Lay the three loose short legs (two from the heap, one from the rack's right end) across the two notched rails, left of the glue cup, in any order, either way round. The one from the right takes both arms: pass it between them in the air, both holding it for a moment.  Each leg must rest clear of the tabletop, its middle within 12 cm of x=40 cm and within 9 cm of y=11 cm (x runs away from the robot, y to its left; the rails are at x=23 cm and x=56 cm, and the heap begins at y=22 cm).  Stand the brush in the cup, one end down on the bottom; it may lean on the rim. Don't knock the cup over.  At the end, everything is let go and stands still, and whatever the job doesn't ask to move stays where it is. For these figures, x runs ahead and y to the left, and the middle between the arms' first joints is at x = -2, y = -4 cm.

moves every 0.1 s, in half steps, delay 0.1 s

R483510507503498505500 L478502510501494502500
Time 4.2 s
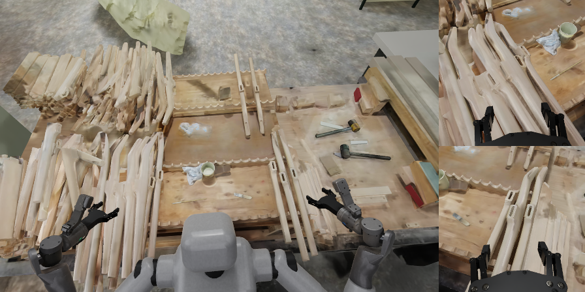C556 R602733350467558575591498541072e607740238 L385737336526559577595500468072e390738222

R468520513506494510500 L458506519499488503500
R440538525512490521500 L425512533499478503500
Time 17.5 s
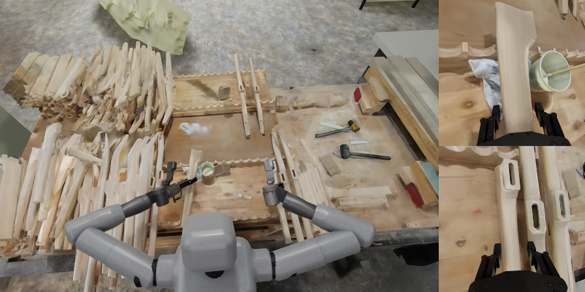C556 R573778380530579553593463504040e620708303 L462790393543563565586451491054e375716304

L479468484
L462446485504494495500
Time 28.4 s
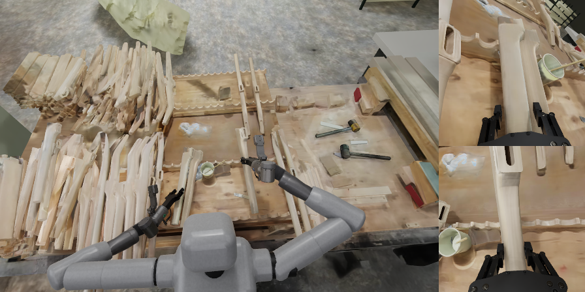C556 R531756408475571566597521514031e613707317 L446786377537538584581442490049e368726272

R375462532502496531490 L481410548497508523500
R374468525498500529490e448560578 L490392540496510537500
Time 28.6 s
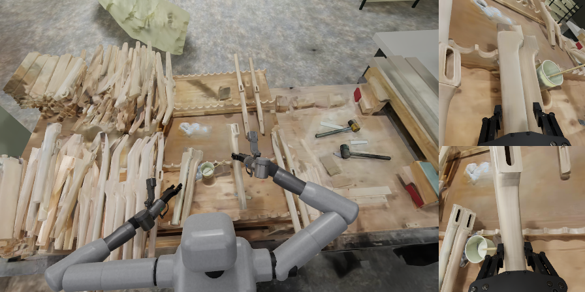C556 R519752412465567566593533516031e609708323 L443780382538543582584446490049e368725271

R367484518493502529490 L510370534499516542507
R366496516490506527490 L514364533499518547507
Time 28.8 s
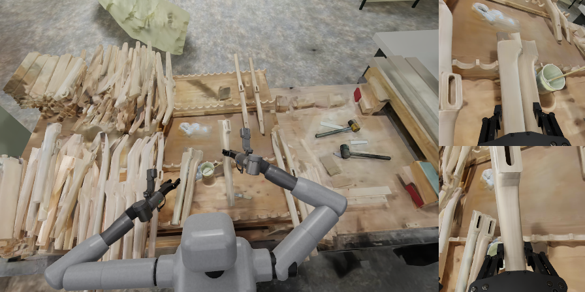C556 R506749415460564566590542515031e603713331 L443770385534552579590459488050e368725274

R367506513487510521490 L512374533499516542507e517564612
R365512510487512521490 L512384530500514537500e530566626
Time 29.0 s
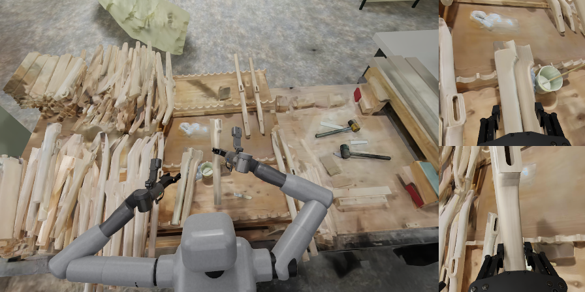C556 R493749416457563565586549510031e594719339 L444759387529558576595474483055e368727282

R366522507485514518490e378562560 L508418518495510528500e531550607
R368528506482516513490e362572548 L514430520502508512500
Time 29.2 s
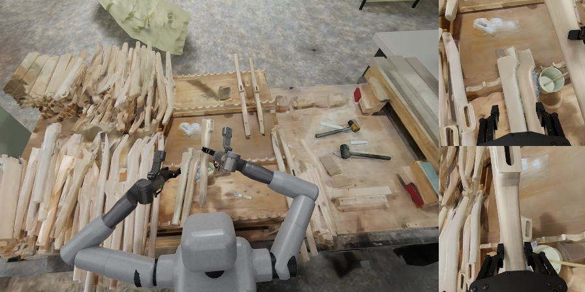C556 R480751418456563564584555503031e583723346 L444749389524564573597487479057e371732293

R374530500478516515490 L505472509501504506500
R385526501483516514490 L502490503
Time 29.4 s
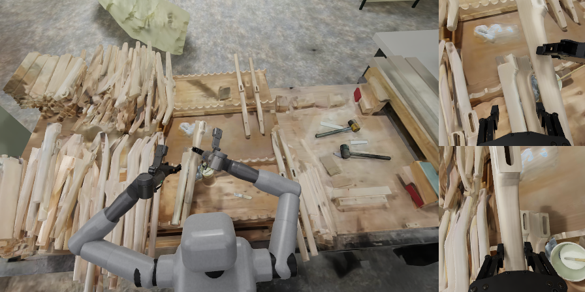C556 R468754418457566562581558494031e570729350 L445744391523564573597491477057e373733299

R420516504489512509490e406536505 Le497482495
R445510501491506505490e430538498 Le494478494
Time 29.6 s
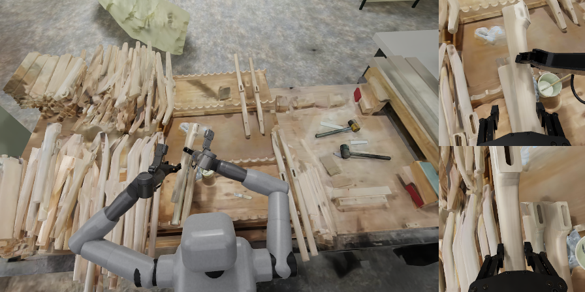C556 R457757419458567561578561486031e559732352 L445743391524564573597491477057e373732299

R472506500494504506490 L496500500
R488498500
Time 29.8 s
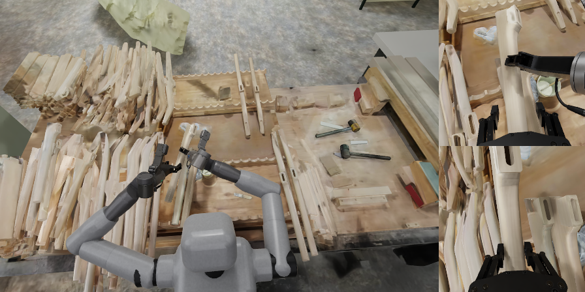C556 R453758419459569560577561483031e553735352 L445743391524564573597491477057e372730299

R498496501
R497494499
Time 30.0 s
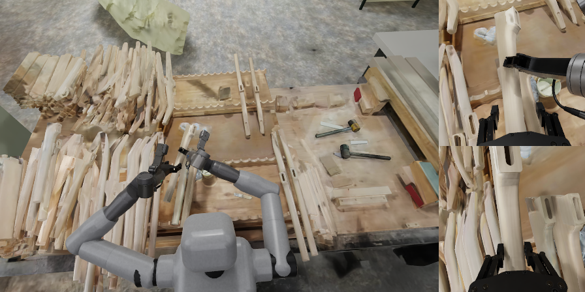C556 R453758419459569560577562482031e552736352 L445743391523564573597491477057e372730299

R497494499
R496494500
R496494500
R496494500
R497494499
R497494499
R497496499
R497496499
R497496499
R497496499
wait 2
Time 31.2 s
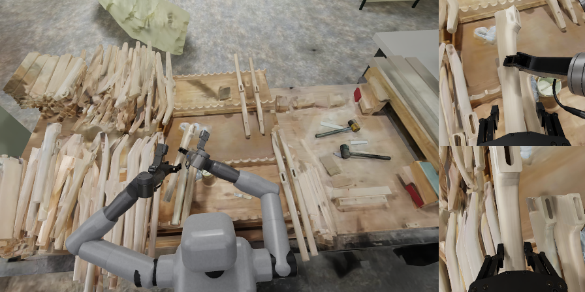C556 R452758419459568560577562482031e552736352 L445743391523564573597491477057e372730299

hold
L503518514
L507534528502498499500
L514556540503496498500
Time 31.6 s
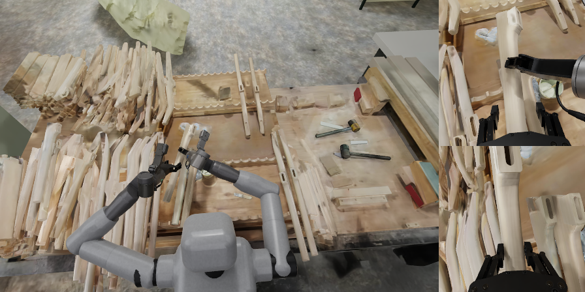C556 R452758419458568560577562482031e552736352 L445745393523563574597492477057e373731299

L516568548503496498500
L517562539501498497500
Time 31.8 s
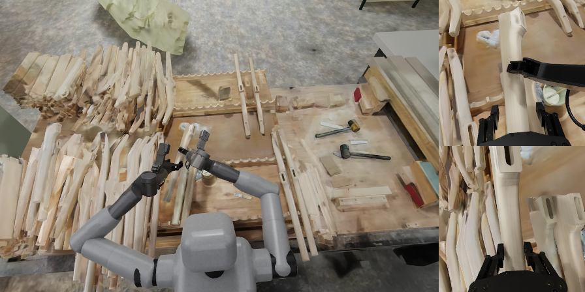C556 R452758419458568560577562483031e552736352 L446750399521561576597492479057e374734301

L512548530
L508530518500500500494
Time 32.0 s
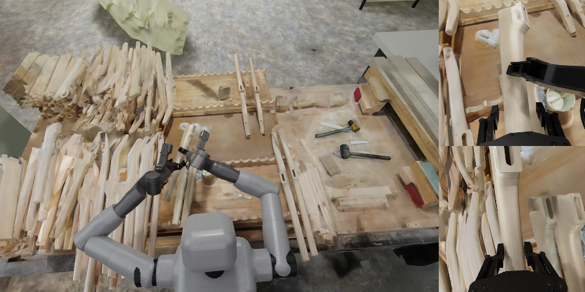C556 R452758419458568560577562483031e552736352 L447755402521560577598491480057e375736303

L508520509500500500494
L507510505500500500460
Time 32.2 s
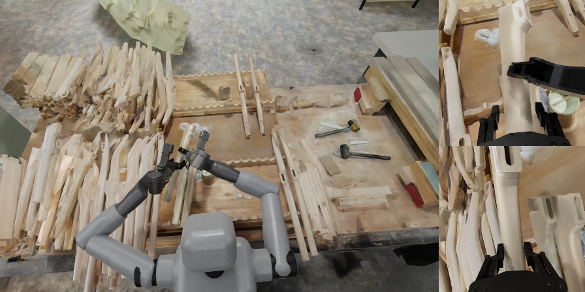C556 R452758419458568560577562483031e552736352 L447758404521560577598492480055e376738304

L505506504499500498460
L505504502499500498460
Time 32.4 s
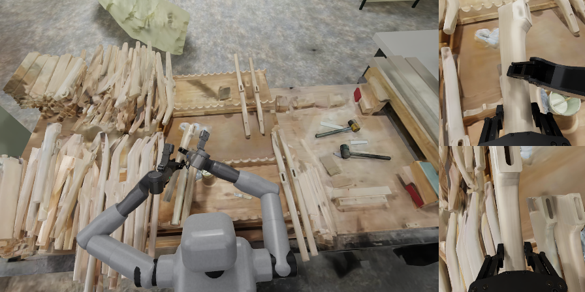C556 R452758419459568560577562483031e552736352 L447758405521560577598492480043e376738304

L504504502500500500460
L503504501500500500460
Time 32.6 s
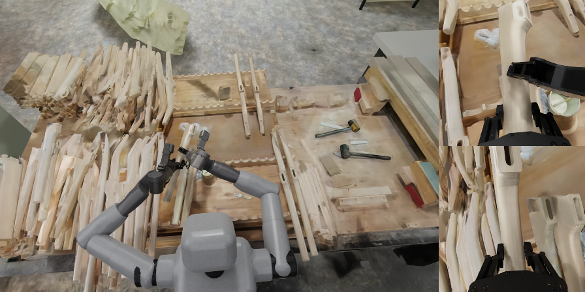C556 R453758419459568560577562482031e552736352 L448758405521560577598491480043e376738304

L503504501
L503504501
L503504501
L503504501
L503504501
L503504501
L503504501
L503504501
L503504501
R498498497500498500517 L503504501
R500498496500498500517 L503504501
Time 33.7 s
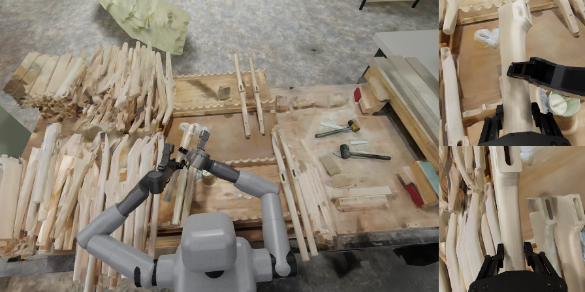C556 R453758419459568560577562482032e552736352 L448758405521560577598491480043e376738304

R500496496500500500514 L504504500
R505502497 L503496501
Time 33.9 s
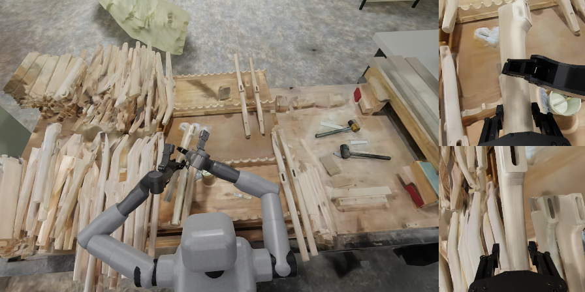C556 R452757419458568560576563483046e552736352 L448760405521561577598491480043e376738305

R514488492 L503496501
R523472487e511506499 L502496499
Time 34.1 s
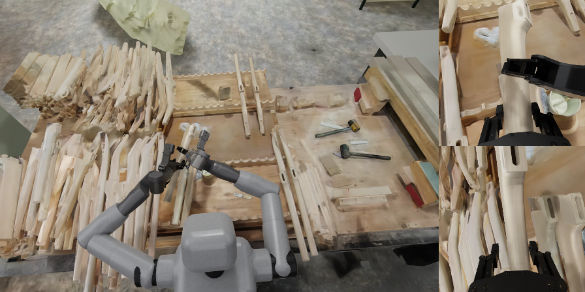C556 R452756418458568561576562483047e552735352 L448760405521561577598491481043e376738305

R551464492502496499500e539514496 L493508488502498499490
R575470494503490501500 L483520478502496499490
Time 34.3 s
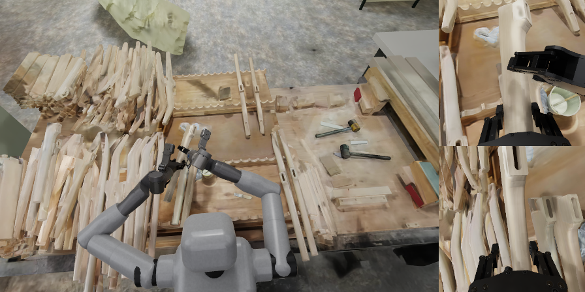C556 R455751417458567561576563484047e555736352 L448760404521561577598491481043e376738304

R609480505507488501500 L466542457499492498490
R622486509512486500500 L457556440499488498490
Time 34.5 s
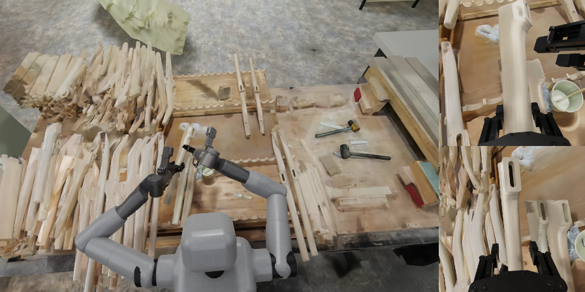C556 R463748417454565560576564489047e563737350 L446763402520560577598490483043e374738300

R630492511511486499500e609536457 L455570433498488501490
R628492510511484499500e599536448 L461574435498490501490
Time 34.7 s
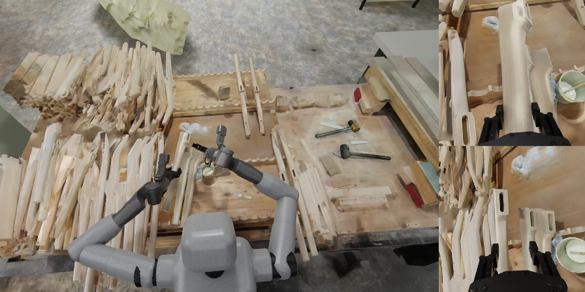C556 R476745417450562561577564497047e575739347 L441769396516560578599490488043e371737292

R616494510510486501500 L470574443
R607496511507490501500 L479574450
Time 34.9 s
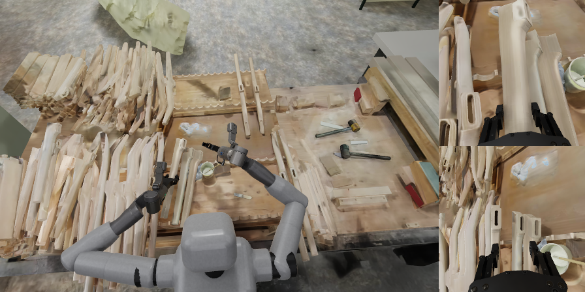C556 R488743418446559560576565505047e584742342 L437776390514560579599490491043e369735285

R577502507504492500500 L486558464
R554506506503496498500e525518475 L491542473
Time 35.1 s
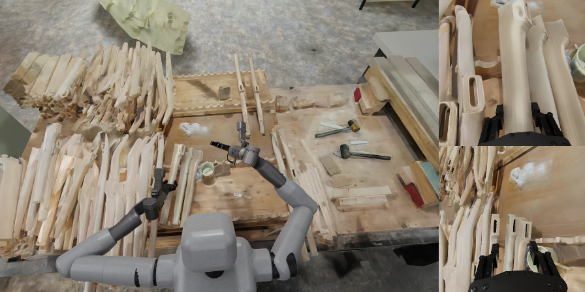C556 R497741419443557560575565510047e592742338 L435783385513560579599490491043e368733280

R525510500e503520489 L497524486
R509512500 L501518490
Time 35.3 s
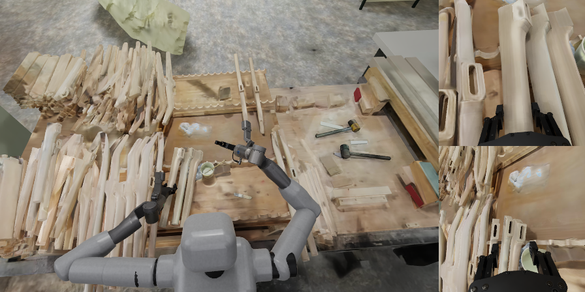C556 R501741420443556560575564512047e594743336 L434787383513561578599490491043e368732278

R501510497 L502510495501500497514
R503510498 L500506496
